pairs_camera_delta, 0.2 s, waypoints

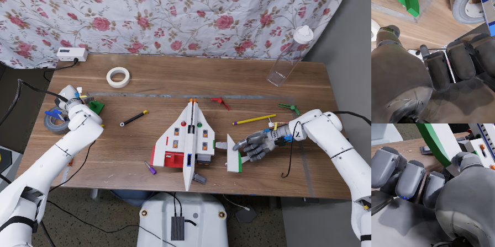R 181 99 837, -90 39 -18, 1 -41 -91, 11, tips -34 -157 229, -32 -175 231, -13 -144 135, 8 -147 132, 28 -154 129. L -440 -116 959, -2 11 99, -93 -37 2, 44, tips -63 139 226, -64 195 227, -25 147 126, -5 154 128, 13 161 121. Camera 947, 1 -43 -90

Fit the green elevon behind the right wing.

R: position x=+0 y=+0 z=+0 rotation rx=+0.0 ry=+0.0 rz=+0.0 grip=-11 thumb thumb_x=+0 thumb_y=+0 thumb_z=+0 index index_x=+0 index_y=+1 index_z=+0 | L: position x=-4 y=+6 z=+25 rotation rx=-1.3 ry=-3.5 rz=+0.5 grip=-1
